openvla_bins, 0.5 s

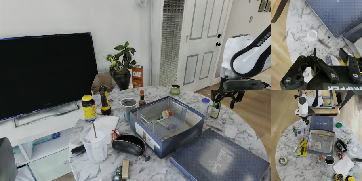R 451 85 736, 10 89 44, -99 4 15, 65. Camera 587, -2 -89 -45

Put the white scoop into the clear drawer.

156 137 118 127 140 141 188
